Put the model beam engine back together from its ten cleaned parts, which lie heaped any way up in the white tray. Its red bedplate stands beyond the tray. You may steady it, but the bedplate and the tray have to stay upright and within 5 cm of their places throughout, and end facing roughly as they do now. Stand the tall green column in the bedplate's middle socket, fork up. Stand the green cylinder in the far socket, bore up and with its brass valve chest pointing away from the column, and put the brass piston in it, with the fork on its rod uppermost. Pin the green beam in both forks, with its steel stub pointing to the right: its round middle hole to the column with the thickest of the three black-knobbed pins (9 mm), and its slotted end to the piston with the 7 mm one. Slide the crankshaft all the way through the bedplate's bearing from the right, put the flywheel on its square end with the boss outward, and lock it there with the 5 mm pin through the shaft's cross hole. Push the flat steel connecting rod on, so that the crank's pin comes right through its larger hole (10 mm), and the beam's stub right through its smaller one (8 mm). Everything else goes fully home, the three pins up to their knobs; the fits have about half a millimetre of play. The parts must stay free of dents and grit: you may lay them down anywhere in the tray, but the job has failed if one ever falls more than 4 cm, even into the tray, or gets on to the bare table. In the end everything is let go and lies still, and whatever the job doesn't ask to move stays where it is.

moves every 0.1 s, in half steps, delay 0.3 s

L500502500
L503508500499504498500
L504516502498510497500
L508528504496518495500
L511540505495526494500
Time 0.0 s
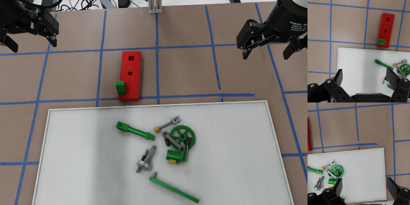C566 R559612325502600503600498495087 L427607331501600508599498511088

L515554507494532492500
L517564507493540490500
L520576508492546489500
L522586506492552486500
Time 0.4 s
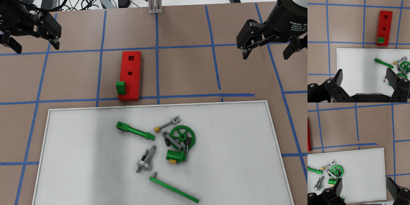C566 R559612325502600503600498495087 L429611332504600507600496503088

L525594504493558483500
L528602502494562482500
L532608499495568479500
L535612497497570475500
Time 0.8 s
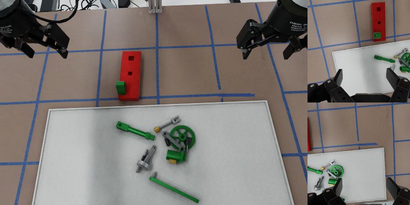C566 R559612325502600503600498495087 L431621333511599501597490480088

L535616494497574472500
L537618490501576470500
L539620486502576469500
L542620482505578466500
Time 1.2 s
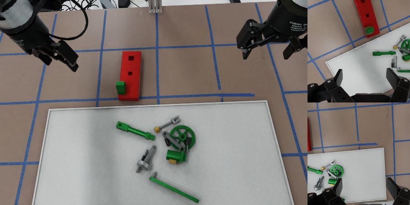C566 R559612325502600503600498495087 L435633332518598496588482457088

L544620478507578465500
L544618476509576461500
L545614473512576459500
L545610470515574459500
